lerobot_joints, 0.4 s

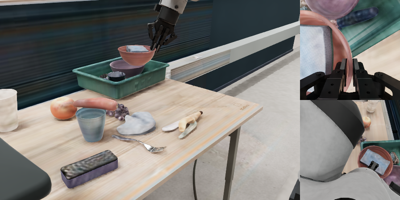R joints -50 40 29 -90 8 129 -39, 672 -260 170, 24 33 -91, -58 -71 -40, 8. Camera 23 597 409, 57 -72 -40, -79 -62 0
{"j1.pos": -50.1, "j2.pos": 39.8, "j3.pos": 28.6, "j4.pos": -89.6, "j5.pos": 7.5, "j6.pos": 129.1, "j7.pos": -38.7, "grip.pos": 10}

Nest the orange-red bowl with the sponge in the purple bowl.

{"j1.pos": -40.3, "j2.pos": 45.8, "j3.pos": 20.5, "j4.pos": -78.5, "j5.pos": 6.5, "j6.pos": 135.4, "j7.pos": -13.9, "grip.pos": 0}
